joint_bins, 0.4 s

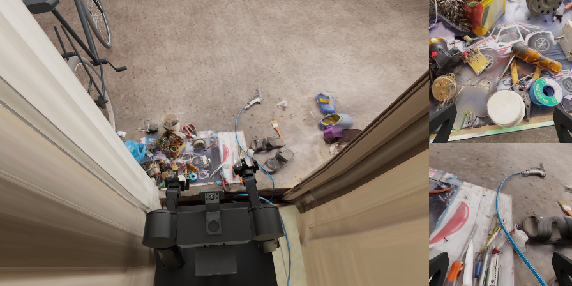R joints 5 11 5 -104 6 2 32, 438 -214 163, 92 2 -39, 14 -95 28, 99. L joints -12 1 5 109 2 -12 -47, 365 197 114, 75 -9 -65, -11 -99 1, 99. Camera -134 7 1438, 49 -3 -87, -5 -100 0

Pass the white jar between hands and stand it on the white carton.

128 128 128 128 128 128 128 253 130 128 127 121 127 129 134 253
